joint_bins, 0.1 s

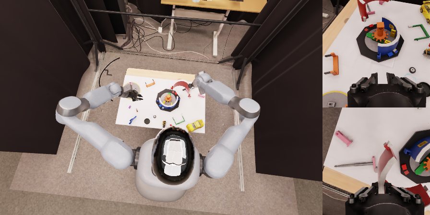R joints 24 55 -79 74 -73 45 -14, 621 -152 167, 29 16 -94, -47 88 0, 13. L joints -41 -30 110 -90 -60 3 33, 469 232 170, 18 -54 -82, -95 -31 0, 21. Camera -1 42 1400, 31 2 -95, 10 -99 1

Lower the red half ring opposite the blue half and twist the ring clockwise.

134 137 114 120 120 122 150 0 128 128 128 128 128 128 128 54
